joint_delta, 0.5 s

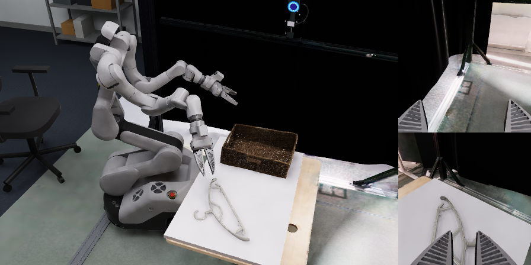R joints -41 25 31 -121 -6 -69 -53, 360 -564 184, 24 -74 -63, -95 -31 0, 34. L joints 67 0 0 -123 0 67 1, 520 224 127, 86 0 -52, 0 -100 0, 118. Base. Camera 367 -1839 1272, -3 82 -56, 100 4 0

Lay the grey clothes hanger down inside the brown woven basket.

R500500500500500500500501 B520512512
